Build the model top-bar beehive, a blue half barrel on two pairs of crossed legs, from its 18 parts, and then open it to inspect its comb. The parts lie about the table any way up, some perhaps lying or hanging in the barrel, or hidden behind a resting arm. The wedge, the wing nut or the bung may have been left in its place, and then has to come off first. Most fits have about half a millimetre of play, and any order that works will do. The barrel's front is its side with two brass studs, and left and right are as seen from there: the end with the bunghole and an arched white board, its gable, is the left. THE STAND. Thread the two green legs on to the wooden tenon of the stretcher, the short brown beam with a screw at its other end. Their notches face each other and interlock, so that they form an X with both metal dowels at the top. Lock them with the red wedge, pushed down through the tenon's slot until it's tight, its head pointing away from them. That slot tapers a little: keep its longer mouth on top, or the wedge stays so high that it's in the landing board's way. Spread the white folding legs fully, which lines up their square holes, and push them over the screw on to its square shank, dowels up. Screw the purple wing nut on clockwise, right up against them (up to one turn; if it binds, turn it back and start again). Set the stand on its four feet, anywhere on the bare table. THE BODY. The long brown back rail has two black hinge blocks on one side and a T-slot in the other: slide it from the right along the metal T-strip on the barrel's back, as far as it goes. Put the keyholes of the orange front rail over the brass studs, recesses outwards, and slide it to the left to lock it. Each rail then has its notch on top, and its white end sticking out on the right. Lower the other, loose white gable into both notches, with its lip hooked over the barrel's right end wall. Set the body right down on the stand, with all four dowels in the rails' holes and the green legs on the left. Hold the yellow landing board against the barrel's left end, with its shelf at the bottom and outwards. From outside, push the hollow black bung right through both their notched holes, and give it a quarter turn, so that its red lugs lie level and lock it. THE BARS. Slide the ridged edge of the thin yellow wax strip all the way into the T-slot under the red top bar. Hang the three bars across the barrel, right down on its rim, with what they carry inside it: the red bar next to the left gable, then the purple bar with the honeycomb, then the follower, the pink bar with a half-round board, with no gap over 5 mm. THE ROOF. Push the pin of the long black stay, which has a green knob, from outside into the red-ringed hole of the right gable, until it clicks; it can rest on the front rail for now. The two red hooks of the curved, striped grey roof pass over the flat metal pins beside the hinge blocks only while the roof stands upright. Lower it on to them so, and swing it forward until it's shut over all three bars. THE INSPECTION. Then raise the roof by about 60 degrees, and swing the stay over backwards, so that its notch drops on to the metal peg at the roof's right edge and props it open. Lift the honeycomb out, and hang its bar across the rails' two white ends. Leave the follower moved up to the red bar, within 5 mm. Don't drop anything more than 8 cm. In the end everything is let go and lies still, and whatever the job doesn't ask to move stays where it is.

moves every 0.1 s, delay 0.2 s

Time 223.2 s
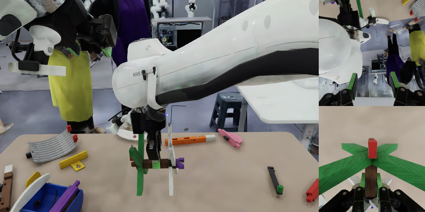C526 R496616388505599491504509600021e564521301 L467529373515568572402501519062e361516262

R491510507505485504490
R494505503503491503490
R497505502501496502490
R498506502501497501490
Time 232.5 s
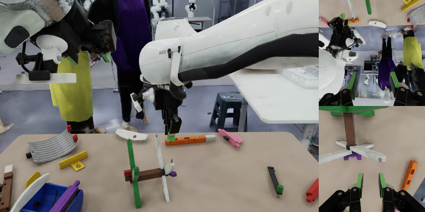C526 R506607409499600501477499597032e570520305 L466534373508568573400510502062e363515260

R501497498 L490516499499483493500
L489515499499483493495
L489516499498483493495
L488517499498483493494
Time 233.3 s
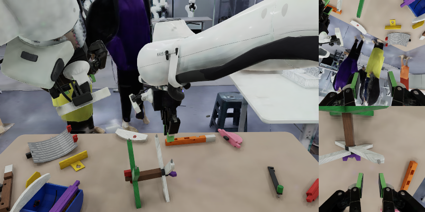C526 R506606409499600501477499597032e569521306 L455547372486572568417529452054e370514255

L489516499498483493500
L489517499498483493495
L490517498499483493495
L491518499498484493495
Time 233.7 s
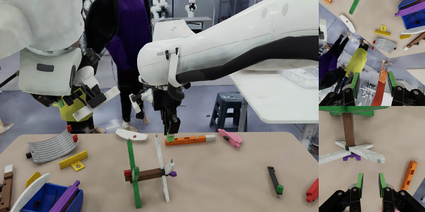C526 R506606409499600501477499597032e569521305 L450554371478576561436536432053e374513255

L491518499498484493500
L491518499498483492500
L492518498498483492500
L492519498498483493500
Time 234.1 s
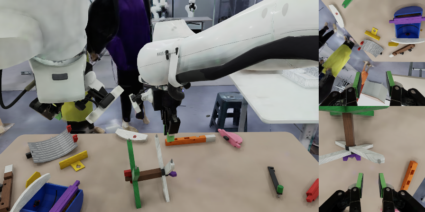C526 R506606409499600501477499597032e569521305 L446561371472580553459540418048e377512255

L492520499498483493500
L494521499498483493500
L494520499498483493500
L494520499498483493500
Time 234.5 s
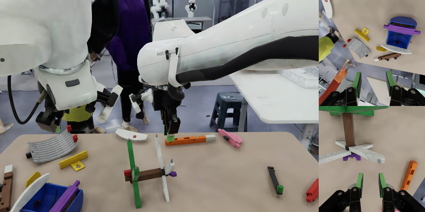C526 R506606409499600501477499597032e569521305 L442569370469585543486541410048e380511256

L495521500498484492500
L495521500498484492500
L496521500498483492500
L497522500498483493500
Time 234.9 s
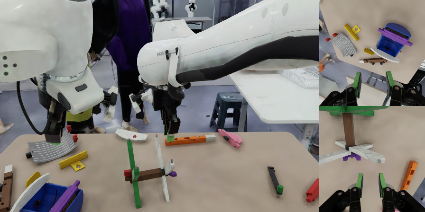C526 R506606409499600501477499597032e569521305 L439577369469589533514539409048e383510258

L497522500498483492500
L497522500499483492500
L497521500499484492500
L498522500498484492500
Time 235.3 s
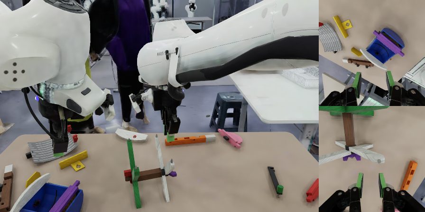C526 R506606409499600501477499597032e569521305 L437586369471593523541533415048e385510260

L498523501498483492500
L498523502498483492500
L500523501499483492500
L499522501499483492500
